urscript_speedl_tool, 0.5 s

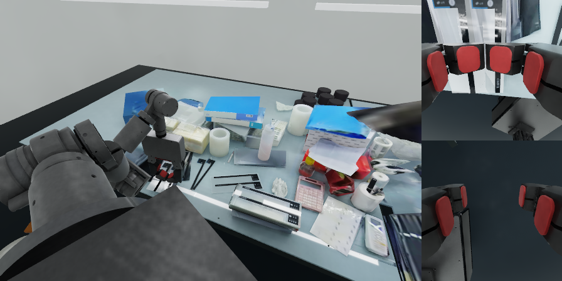R 486 895 -198, 13 99 11, 64 0 -77, 106. L -199 763 650, 0 100 1, 94 0 -34, 0. Base. Head 50 39. Camera 768, 0 61 79, 100 0 0

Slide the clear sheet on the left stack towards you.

speedl(in_tool([0.000, 0.000, 0.000, 0.00, 0.00, 0.00]), a=5) # right
rq_move(0) # right
speedl(in_tool([-0.015, 0.000, 0.001, 0.00, 0.00, 0.00]), a=5) # left
rq_move(255) # left
set_base([0.000, 0.000, 0.000])
set_head([0.00, 0.00])
